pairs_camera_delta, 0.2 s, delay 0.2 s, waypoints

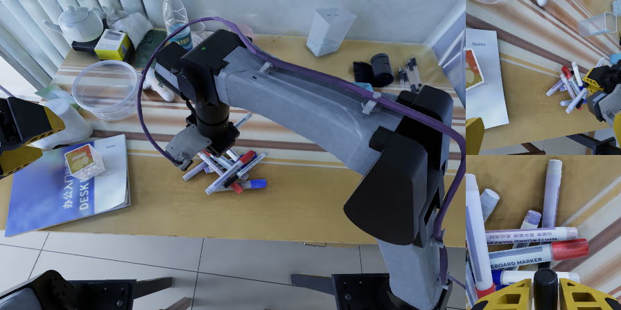R -45 -20 519, -8 41 91, -70 -67 24, 15. L -300 -25 373, 50 -15 85, 75 -41 -51, 93. Camera 545, 1 -43 -90

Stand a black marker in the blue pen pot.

R: position x=+40 y=-56 z=-43 rotation rx=+1.3 ry=-10.2 rz=+20.4 grip=-15 | L: position x=+0 y=+0 z=+0 rotation rx=-0.2 ry=+0.3 rz=-0.1
